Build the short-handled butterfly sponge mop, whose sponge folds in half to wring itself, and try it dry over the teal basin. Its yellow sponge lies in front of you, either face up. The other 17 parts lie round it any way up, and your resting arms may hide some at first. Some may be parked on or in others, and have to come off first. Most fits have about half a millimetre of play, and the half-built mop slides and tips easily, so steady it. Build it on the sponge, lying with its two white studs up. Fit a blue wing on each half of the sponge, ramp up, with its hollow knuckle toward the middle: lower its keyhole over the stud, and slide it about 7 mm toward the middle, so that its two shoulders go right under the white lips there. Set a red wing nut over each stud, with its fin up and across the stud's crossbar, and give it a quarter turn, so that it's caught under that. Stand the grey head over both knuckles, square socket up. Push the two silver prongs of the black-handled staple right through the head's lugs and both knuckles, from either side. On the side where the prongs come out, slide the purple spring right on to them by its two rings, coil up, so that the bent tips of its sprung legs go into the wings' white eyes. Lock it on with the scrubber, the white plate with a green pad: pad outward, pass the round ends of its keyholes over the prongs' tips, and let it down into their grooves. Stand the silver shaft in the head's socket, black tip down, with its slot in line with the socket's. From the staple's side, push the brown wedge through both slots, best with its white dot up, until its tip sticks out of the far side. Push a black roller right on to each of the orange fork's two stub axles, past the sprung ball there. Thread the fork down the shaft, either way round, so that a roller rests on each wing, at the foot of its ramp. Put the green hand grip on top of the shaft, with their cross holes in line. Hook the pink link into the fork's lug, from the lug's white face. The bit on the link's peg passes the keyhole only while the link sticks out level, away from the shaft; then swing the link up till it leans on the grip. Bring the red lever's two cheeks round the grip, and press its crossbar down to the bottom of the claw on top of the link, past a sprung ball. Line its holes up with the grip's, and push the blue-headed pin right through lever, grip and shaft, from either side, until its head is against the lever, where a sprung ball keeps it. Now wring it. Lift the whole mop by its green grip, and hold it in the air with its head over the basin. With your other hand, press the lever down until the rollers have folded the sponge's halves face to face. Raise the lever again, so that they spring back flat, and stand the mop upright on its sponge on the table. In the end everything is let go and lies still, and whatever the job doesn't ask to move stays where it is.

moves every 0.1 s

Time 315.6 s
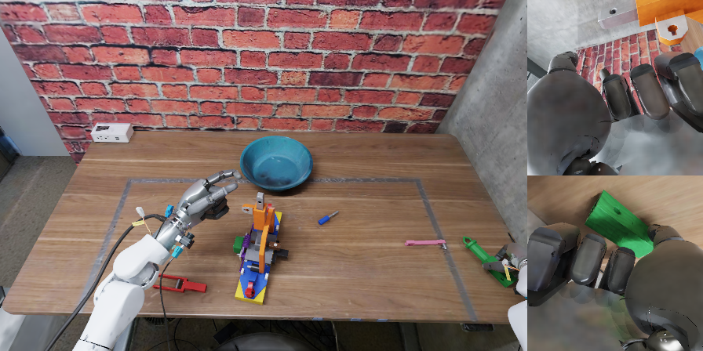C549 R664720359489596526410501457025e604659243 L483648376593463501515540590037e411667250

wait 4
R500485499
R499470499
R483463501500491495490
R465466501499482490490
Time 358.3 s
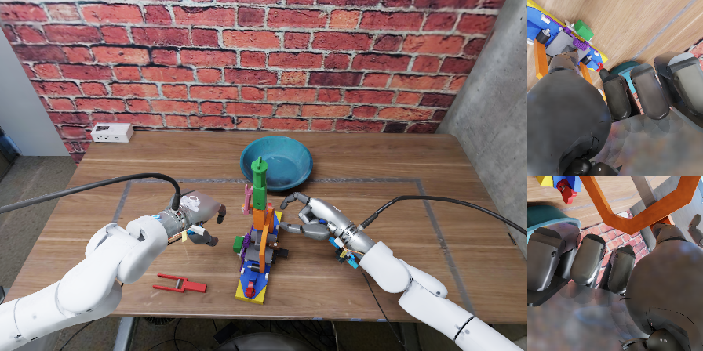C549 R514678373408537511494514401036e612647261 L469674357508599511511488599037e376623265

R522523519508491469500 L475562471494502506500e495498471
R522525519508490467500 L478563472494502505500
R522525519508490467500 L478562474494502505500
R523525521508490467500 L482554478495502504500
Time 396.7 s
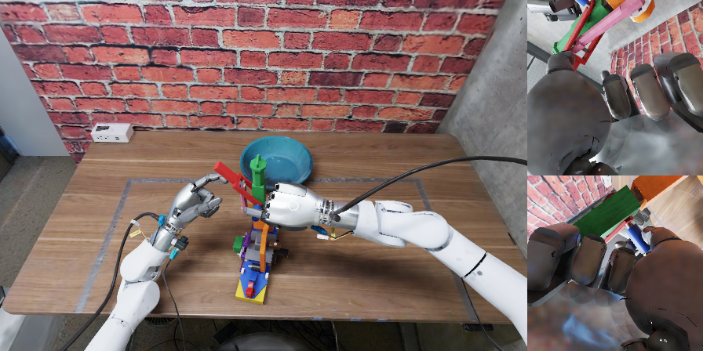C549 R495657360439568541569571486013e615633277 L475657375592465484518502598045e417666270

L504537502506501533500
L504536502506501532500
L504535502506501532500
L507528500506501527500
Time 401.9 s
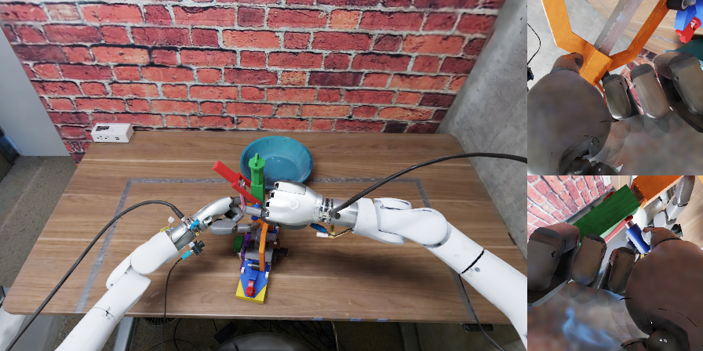C549 R495657361438568540569571486013e615634279 L496679372595524482518500598026e409662269

R503500508 L501501499
R503500509 L501501499
R504500510 L501501499
R504500509 L502501498
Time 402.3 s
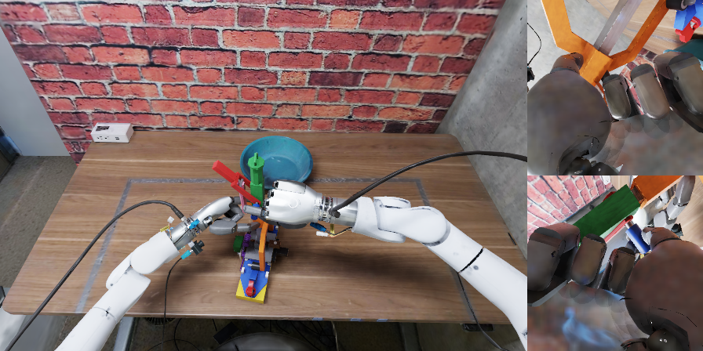C549 R495657361438568539569571487013e614634279 L496679372595524483518500598026e409662269

R504500509 L502501498
R504500509 L502501498
R504500508 L502501498
R504500508 L502501498
R504500508 L502501498
R504500508 L502501498
R504500507 L502501498
R504500507 L502501498
R504500507 L502501498
R503500507 L502501498
R502500506 L502501498
R501500506 L502501498
R501500505500501500490 L502501498
R501500506 L502501498
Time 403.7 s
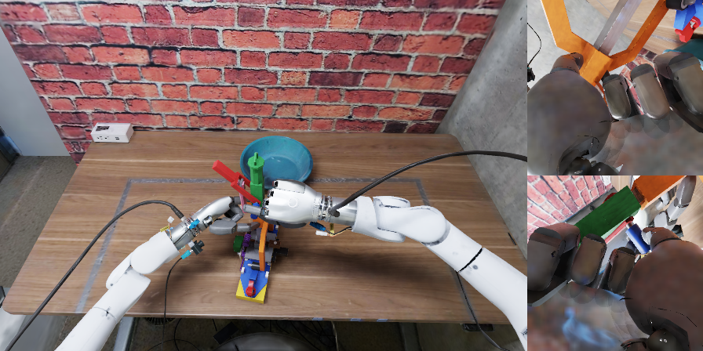C549 R495657362438568539569571487013e614634279 L496679372595524483518500598026e409662269

R502500507 L502501498
R503500508 L502501498
R503500509 L502502497
R503500510 L502502497
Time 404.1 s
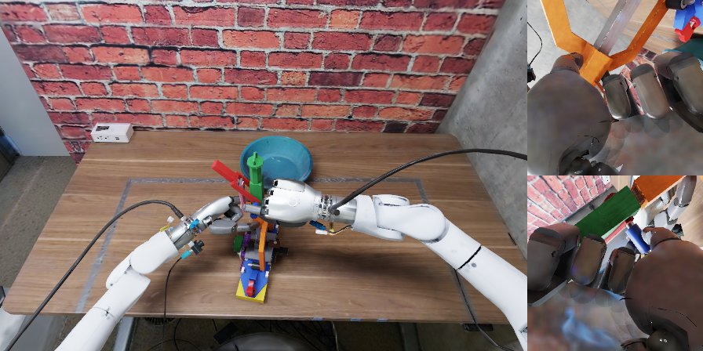C549 R494657362438568538569571487013e614634280 L496679372596524483518500598026e409662269

R504500511 L502502497
R504500511 L503502497
R505500512 L503502497
R505500512501503499490 L503502496
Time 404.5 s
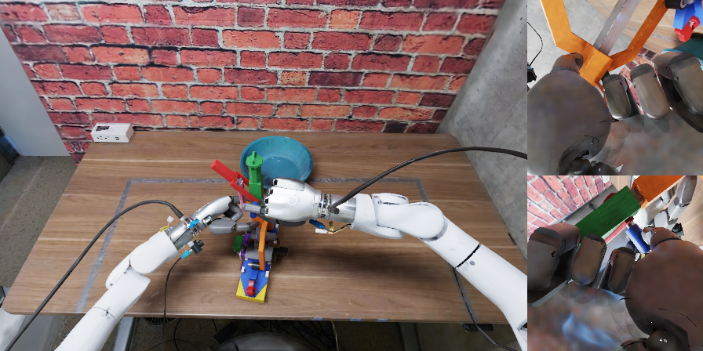C549 R494656362437568538569571487013e613634281 L496679372596524483517500598026e409662269

R505501511501503499490 L503502496
R505501511501503499490 L503502496
R505500511501503499490 L503502496
R505500511501503499490 L503502496
R505500511501503499490 L503502496
R505501511501503499490 L503502496
R505501511501503499490 L503502496
R505500511501503499490 L503502496
R505500510501503499490 L503502496
R506500510502504502490 L503502496
R507500510502505505490 L504502496
R507500510502506509490 L504502496
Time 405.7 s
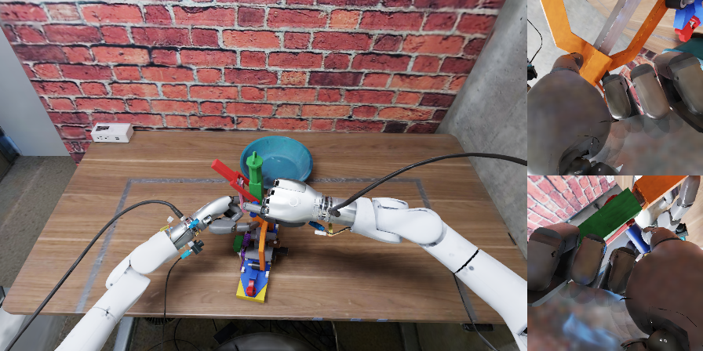C549 R494657363435564540565575486013e613636279 L496679372596524483518500598026e409662269

R507500509502506511490 L503502496
R505500507502504510490 L502502497
R505500508501503508490 L502502498
R505500508500502497490 L502502498
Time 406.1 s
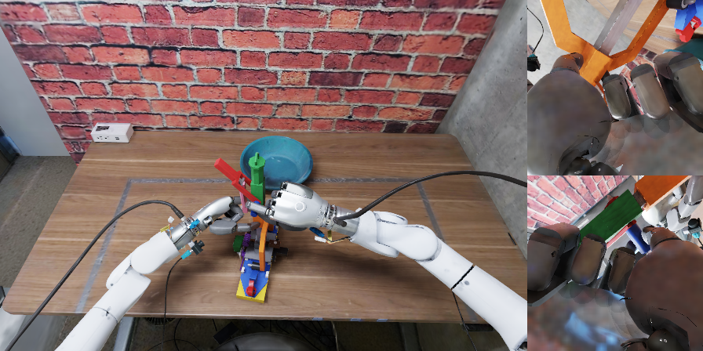C549 R495657363428555543555582486013e612639275 L496679372595524483518500598026e409662269

R504500508499502487490 L502502498
R505499507499501481490 L502502498
R505499507499501480490 L502502497
R505499507499501483490 L502502497
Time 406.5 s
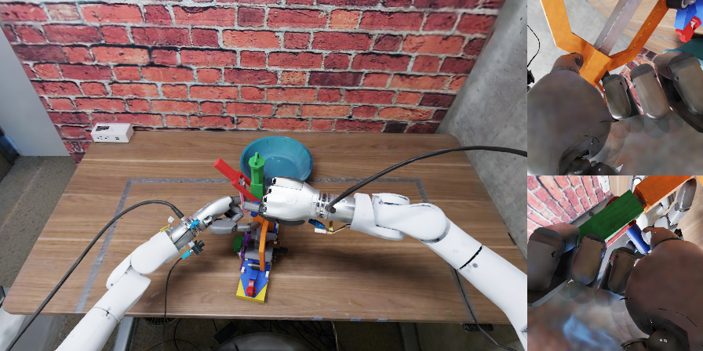C549 R495657363444572540573566483013e614633280 L496679372596524483518500598026e409662269

R504499508500502486490 L502502498
R500500500500500500490 L501502498
R500500500500500500490 L501501498
R501501501 L502501498
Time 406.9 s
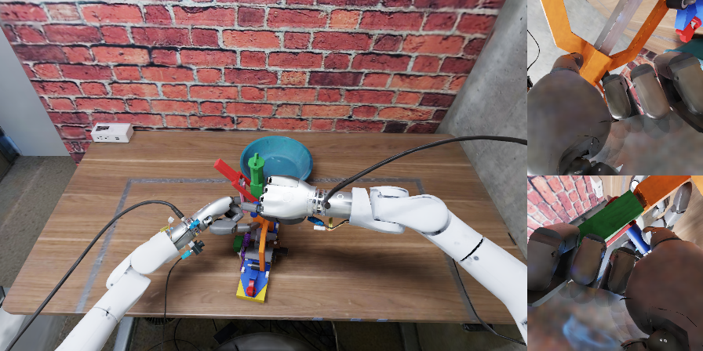C549 R495657363448576539577562483013e614631282 L496679372595524483518500598026e409662269

R501500502 L502501498
R501500502 L501501498
L501502498
R501500502500501500522 L501501498
R501500502500501500522 L501501498
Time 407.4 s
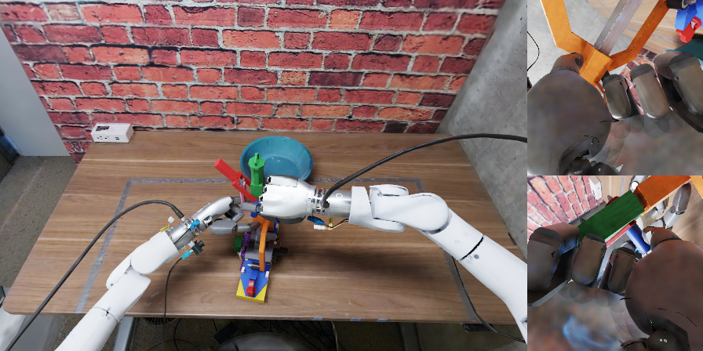C549 R495657363449576539577561483013e614631283 L496679372595524483518500598026e409662269

R501500502500500500516 L501501498
L501501499
hold
hold
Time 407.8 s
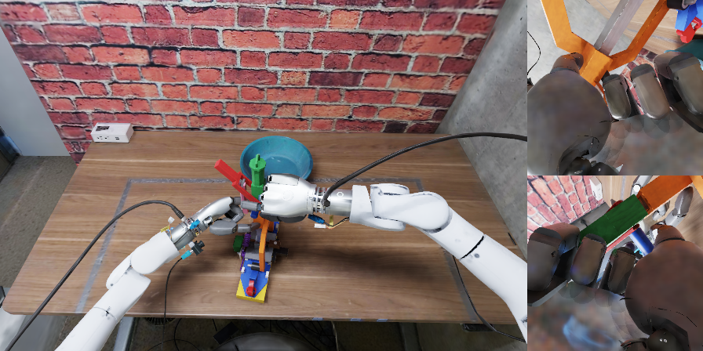C549 R495657364449576539577561482029e614631283 L496679371595524482518500598026e409662269

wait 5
R506490493
R513479487
R522469485493503506515
R526466485486506512515
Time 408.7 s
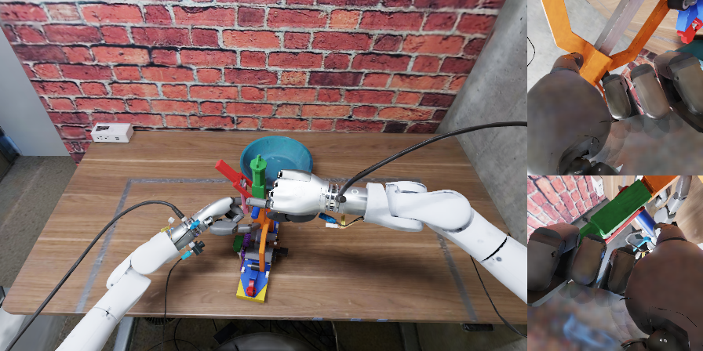C549 R501647359444576535573564476039e619625278 L496679371595524482519500598026e409662269

R525471490479509518508
R522475493475510521500
R520480497473511523500
R517481499472512524500e507501473
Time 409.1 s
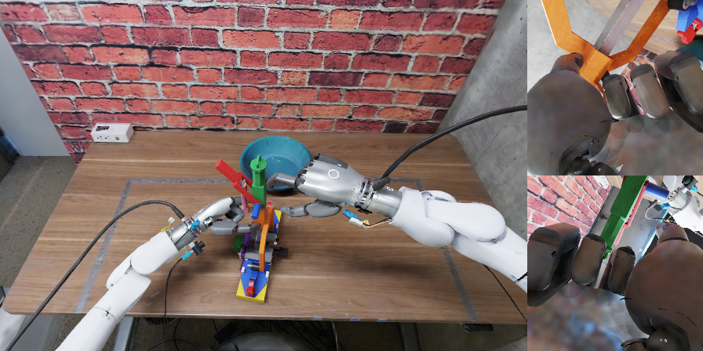C549 R509635357425563520544570444043e624620267 L496679371595524482519500598026e409662269

R513486501471512524500e504508475
R511488503470511525500
R507490506470511526500
R504492509470512526500
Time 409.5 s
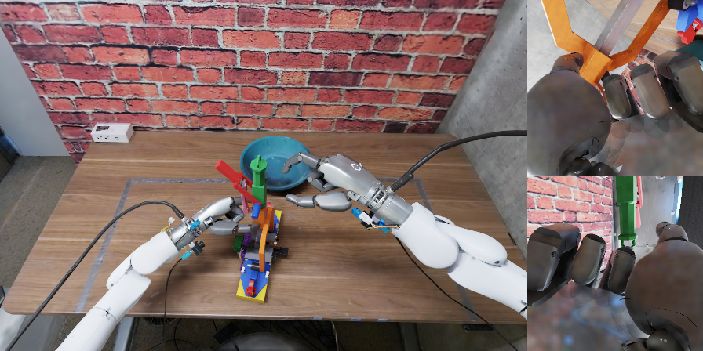C549 R513628360408537513508550414043e625623259 L496679371595524482519500598026e409662269

R499496510471511525500e494527483
R496497511472510525500e489537484
R494497512476509523500
R493499512479508519500
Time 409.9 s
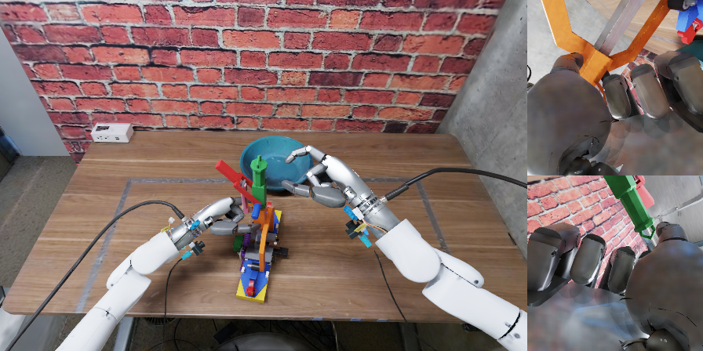C549 R513627365402513518484519403043e622633255 L496679371595524482519500598026e409662269

R491501510485505514500
R490502508490503510500
R494500505495502505500
R497499500
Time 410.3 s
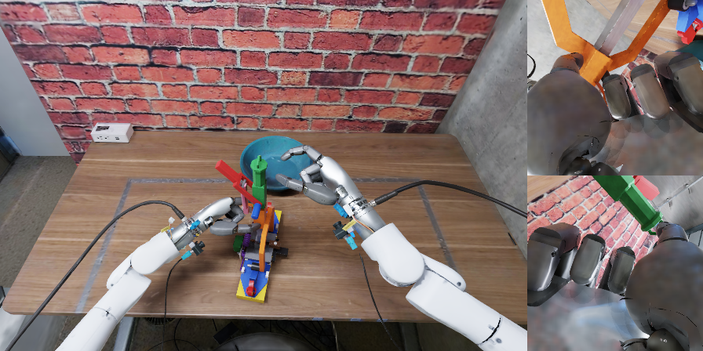C549 R510628369403501523477500403043e618640256 L497679371595524482519500598026e409662269

hold
hold
hold
R493505500
R486511501
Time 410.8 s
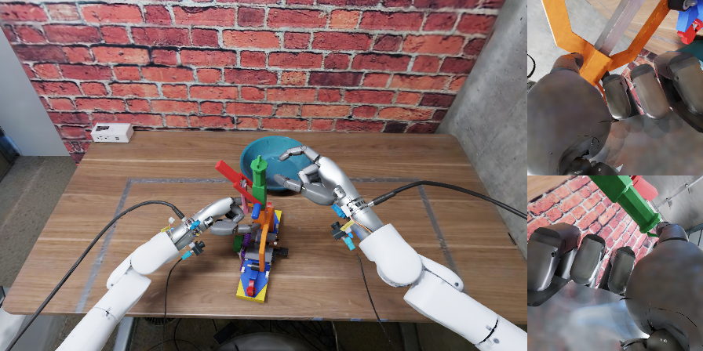C549 R508629369403501523477501403043e617641257 L497679371595524482519500598026e409662269

R482513502500499501500
R484511503
R487508502
R489505502
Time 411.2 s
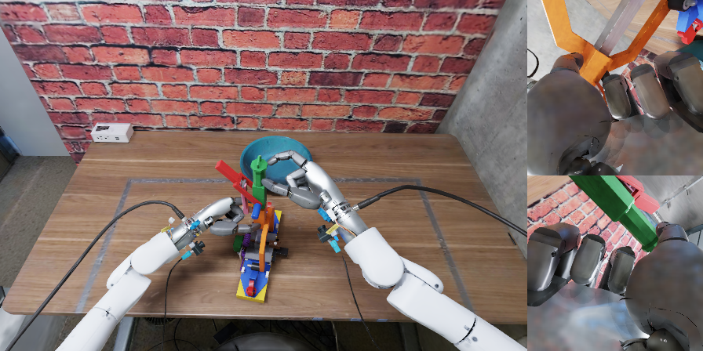C549 R503632370403500522478500403043e613646259 L497679371595524482519500598026e409662269

R491503502
R492501502
R493501502
R493501502
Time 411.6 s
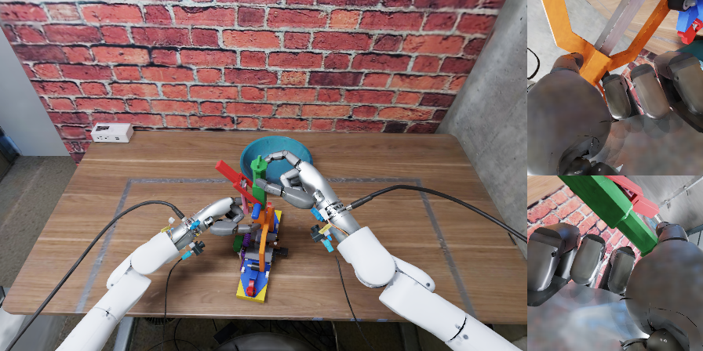C549 R499633370403500522478500403043e611649261 L497679371595524482519500598026e409662269

R493501502
R495500501
R497500501
R497500501
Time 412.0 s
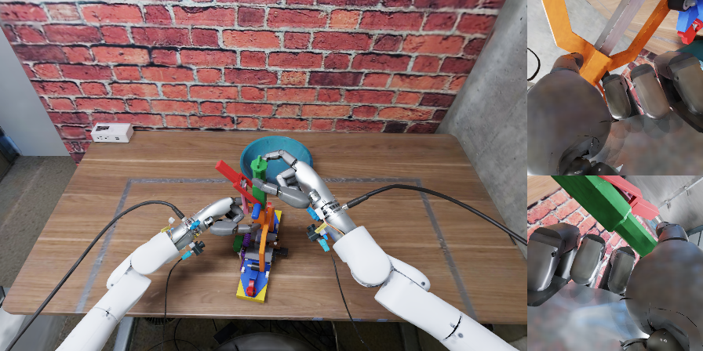C549 R497633371403500522478500403043e610650262 L497679371595524482519500598026e409662269

R498500501
hold
R500501501500499500460
R500501500500499500460
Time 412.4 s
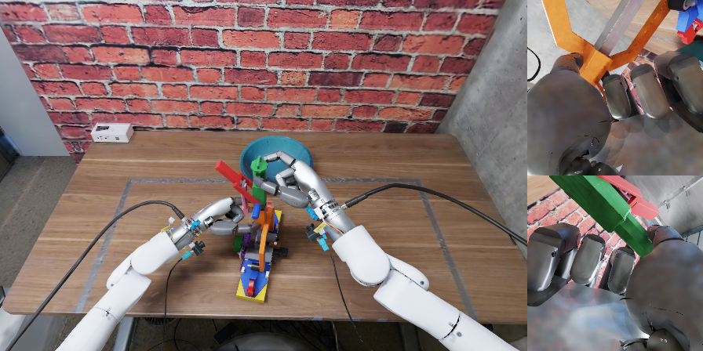C549 R497633371402500522478500402023e609650262 L497679371595524482519500598026e409662269

R500501500500500500480
R500501500500500499480
R500501500500500499480
hold
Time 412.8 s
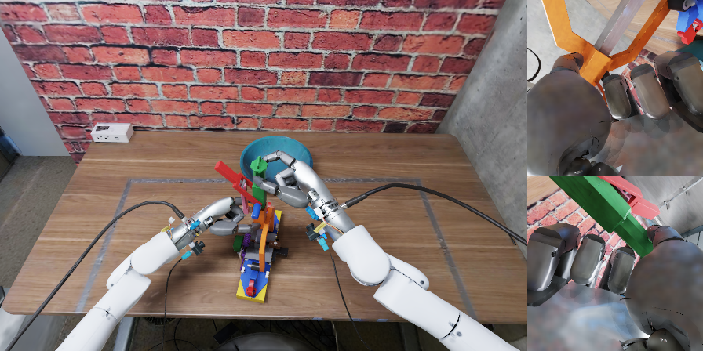C549 R497633371402500522478500402023e609650262 L497679371595524482519500598026e409662269

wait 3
L500501501500499500521
L500501501500499500521
L499501500500500500516
L499494501
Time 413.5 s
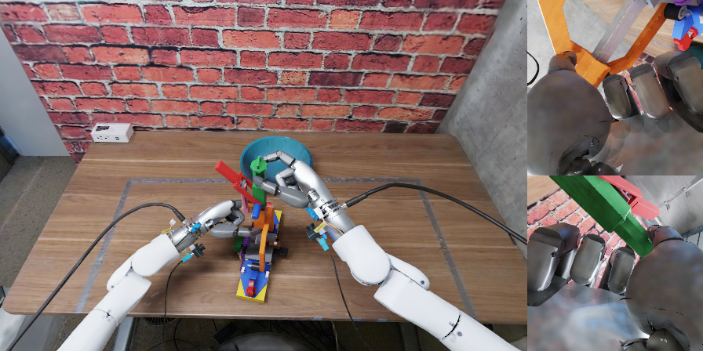C549 R497633371402500522478501402023e610650262 L497682370595525481519502598041e409662269

L499492503
L499491504
L499491504
L499491504
L499491503
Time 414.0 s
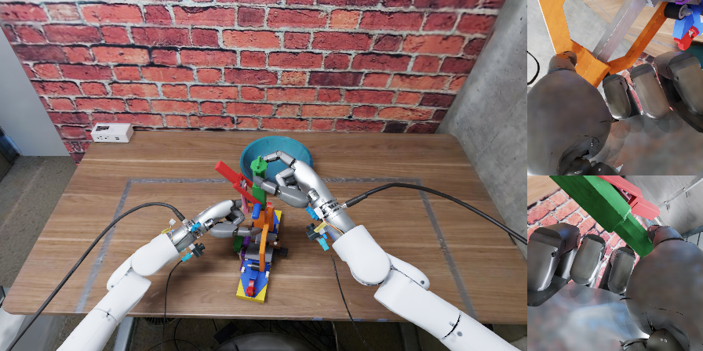C549 R497633371402500522478501402023e610650262 L497681370595525481519501598041e409662269

L499493503
L500495502
L500495502
L500496502
L500496502
L499496502
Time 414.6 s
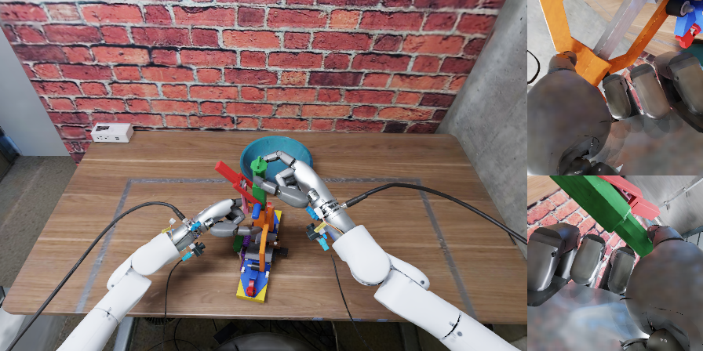C549 R497633371402500522478501402023e610650262 L497681371595525481519501598041e409662269

L499496501
L499497501
L499497501
L499497502
L499497501
L499497501
L499497501
L499497501
L499497501
L499498501
hold
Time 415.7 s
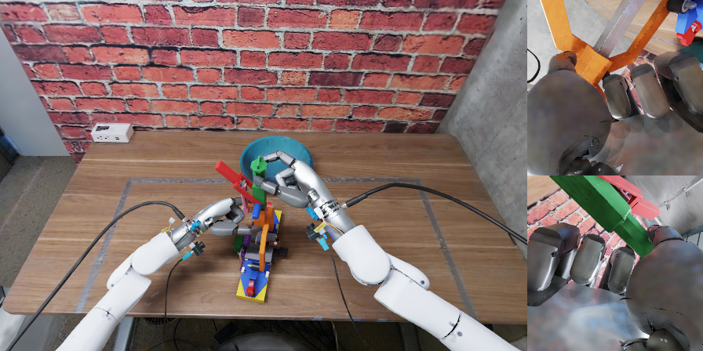C549 R497633371402500522478501402023e610650262 L497680371595524482519500598041e408662269

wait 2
L489497502
L479494504
L465493507
L459490508
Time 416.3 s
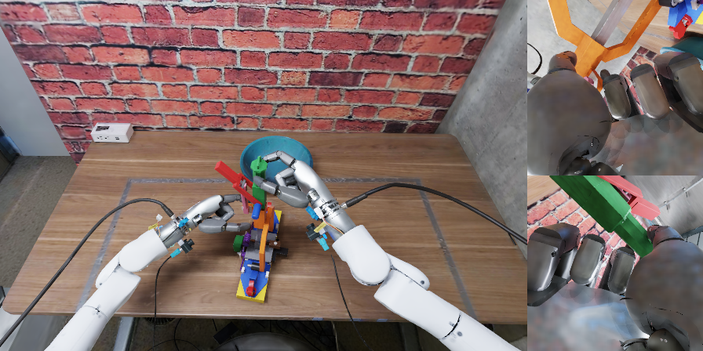C549 R497633371402500522478501402023e610650262 L488677372595523481519501598041e405659270

R500496500 L456479514501498505500
R500492500 L458469518501497508500
R500480501 L466455522502497508500
R500468501 L474452523502498508500
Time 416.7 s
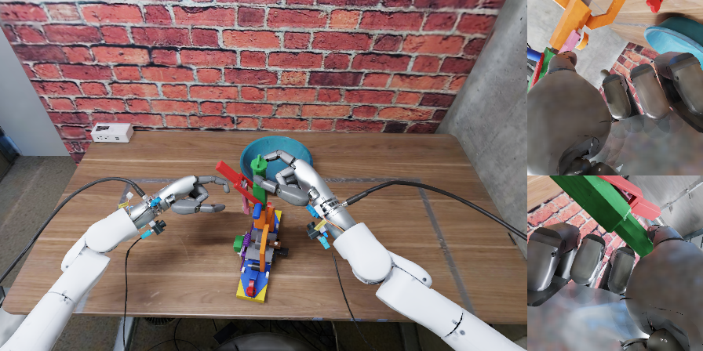C549 R497633371402502522478499402023e610649263 L474668379594531485515502599041e397653270

R502450506503499502490 L482447525502498508500
R503436510504498503490 L485446527502498508500
R505430518505498503490 L490444527503498508500
R506432522505497502490 L492443528503498508500
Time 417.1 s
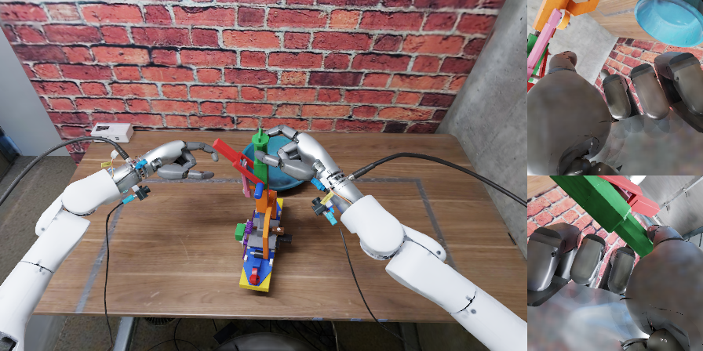C549 R498617377402503519481497402023e611644271 L467646390590542488512502599041e391642277

R508439530505496502490 L496442529502498508500
R510444536504497502490 L498442530502498508500
R511450541504497503490 L501442529503498508500
R511453543504497503490 L503442530503498508500
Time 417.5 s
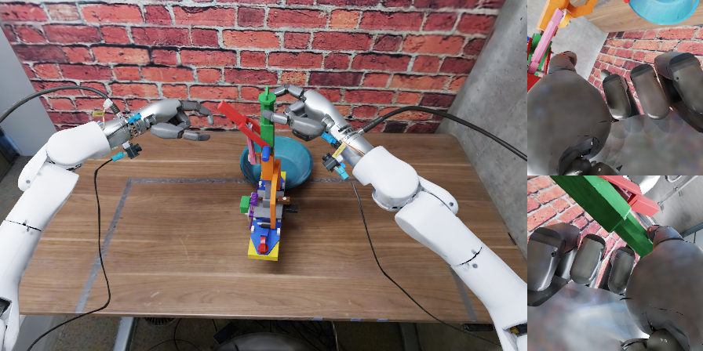C549 R502604389401502514486497401023e609640282 L466629401586551492508502600041e390634287

R511461545504497502490 L506442530503498508500
R511464546504496502490 L508443532502498508500
R511468548503496502490 L511443532502498507500
R511471549503497503490 L513443533502498507500
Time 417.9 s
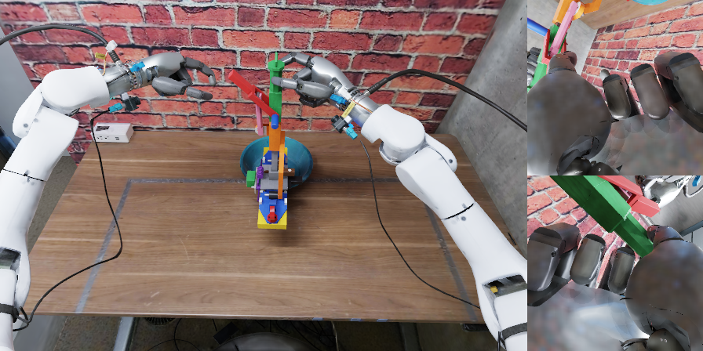C549 R507596410400502508492497400023e601633297 L469607414579561496504501600041e396620303

R511473549504497503490 L517445533502499507500
R511476549503497502490 L520446533502499507500
R510478544503497502490 L526450534502498507500
R508477538503497502490 L530453534502498508500
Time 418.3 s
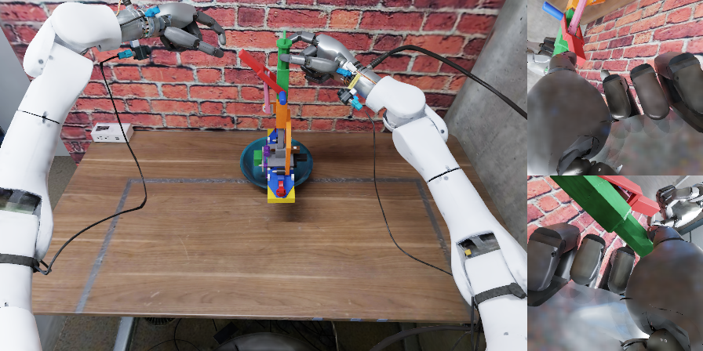C549 R511594427400501504496498400023e592626308 L475591426573568499502500600041e405605316

R506479529503498502490 L533463530502499507500
R505480524503499502490 L534470526502499506500
R502481515503499502490 L526483518501499504500
R500482509503499502490 L519491511500499503500
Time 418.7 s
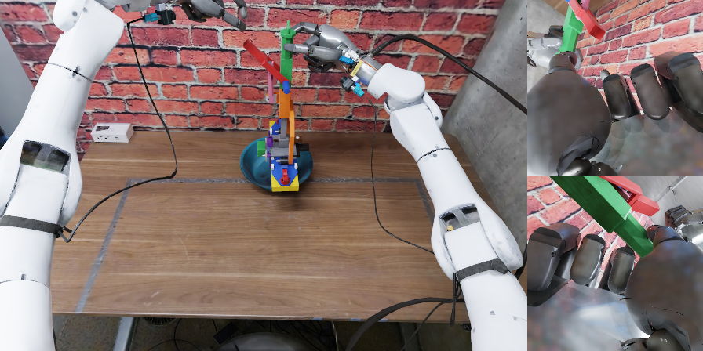C549 R514593437400501501499497400023e582617316 L488580436567574502500498600041e420590324

R499482503504500502490 L508497505
R499483500503500502490 L503499502
R498484498503500501490
R498484497503499501490
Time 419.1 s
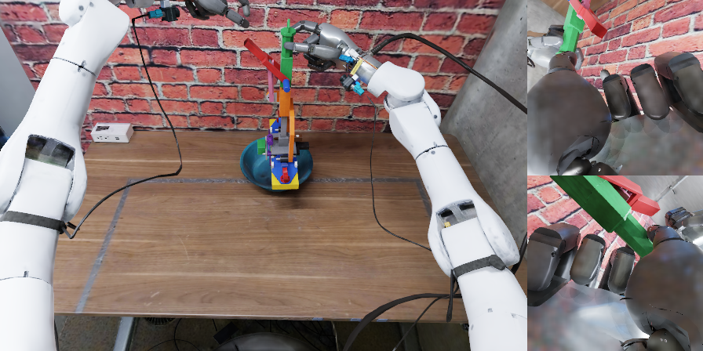C549 R514593438400501501499497400023e581616317 L489580437567575502499498600041e422588324

R498483497503499502490
R499483498503500502490
R498483498503500502490
R498484498503500502490
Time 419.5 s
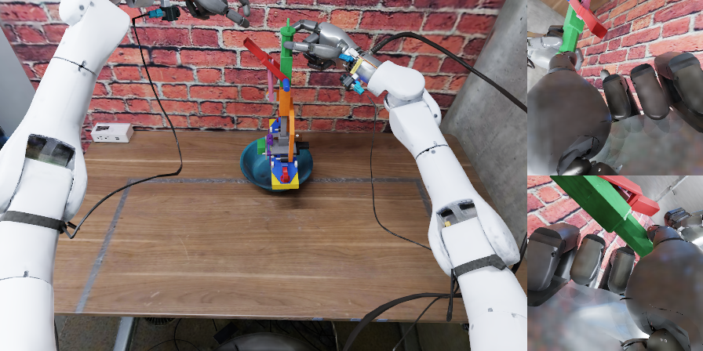C549 R514592438400501501499498400023e581616317 L489580437566575502499498600041e422588324

R499485498503500502490
R499485498503500502490
R499485498503499502490
R499485498503499502490
R499484498503500502490
